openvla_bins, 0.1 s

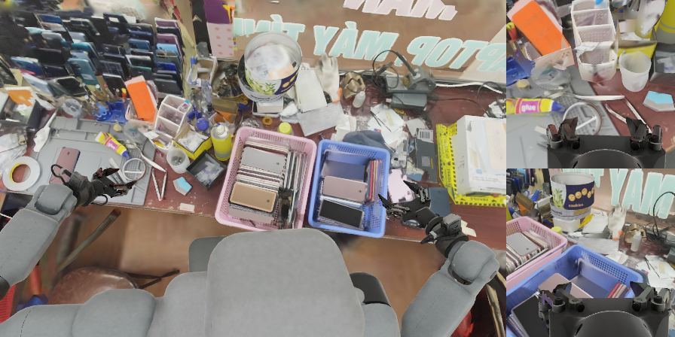R 416 60 1127, -37 -52 77, 88 -45 11, 89. L -423 25 1252, 36 -25 90, 82 54 -18, 75. Camera 1322, 0 -29 -96

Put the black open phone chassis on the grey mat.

128 128 128 128 128 128 255 139 130 126 128 130 132 215
